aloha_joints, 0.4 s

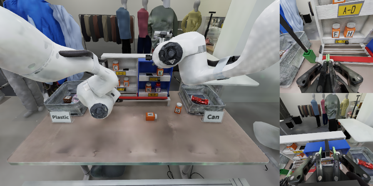R joints 5 -3 25 -118 -90 149 107, 630 -101 343, 94 -5 -35, -5 -100 0, 42. L joints -59 11 34 -131 125 148 -148, 611 196 88, 90 11 -42, 12 -99 0, 0. Camera -58 15 561, 83 -3 -55, -2 -100 2
[-1.035, 0.200, 0.598, -2.290, 2.174, 2.591, -2.590, 0.00, 0.087, -0.053, 0.445, -2.052, -1.578, 2.607, 1.876, 0.49]

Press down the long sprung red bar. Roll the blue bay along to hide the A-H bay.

[-1.023, 0.239, 0.586, -2.276, 2.206, 2.592, -2.643, 0.00, 0.086, -0.048, 0.444, -2.048, -1.590, 2.606, 1.884, 0.00]
